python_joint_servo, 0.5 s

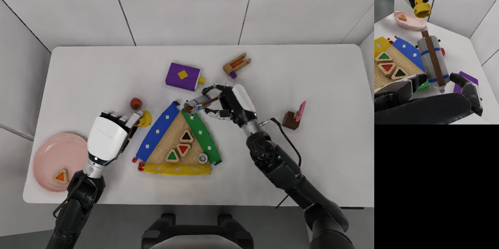R joints -18 -24 36 -9 2 19 -11, 461 -45 125, 11 90 -43, 94 4 34, 40, tips -12 124 171, -10 186 169, -14 119 104, -35 126 109, -55 129 107. L joints 2 31 -15 -32 68 -5 1, 387 146 186, 68 -35 -64, 47 -47 75, 29, tips 3 124 174, 1 176 171, 10 120 106, 31 124 110, 49 127 105. Camera 150 -7 849, 32 2 -95, -2 -100 -3
right.servo_j([-0.314, -0.422, 0.623, -0.158, 0.027, 0.324, -0.198])
right.gripper.move(0.040)
right.move_thumb(-0.012, 0.124, 0.171)
right.move_index(-0.010, 0.186, 0.169)
right.move_middle(-0.014, 0.119, 0.104)
right.move_ring(-0.035, 0.126, 0.109)
right.move_little(-0.055, 0.129, 0.107)
left.servo_j([0.041, 0.545, -0.257, -0.558, 1.195, -0.079, 0.020])
left.gripper.move(0.029)
left.move_thumb(0.003, 0.124, 0.174)
left.move_index(0.001, 0.176, 0.171)
left.move_middle(0.010, 0.120, 0.106)
left.move_ring(0.031, 0.124, 0.110)
left.move_little(0.049, 0.127, 0.105)

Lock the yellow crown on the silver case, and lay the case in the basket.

right.servo_j([-0.391, -0.293, 0.696, -0.104, 0.016, 0.370, -0.186])
right.gripper.move(0.000)
right.move_thumb(-0.012, 0.123, 0.171)
left.servo_j([0.060, 0.469, -0.296, -0.504, 1.251, -0.088, 0.207])
left.gripper.move(0.000)
left.move_thumb(0.003, 0.124, 0.175)
left.move_index(0.001, 0.177, 0.171)
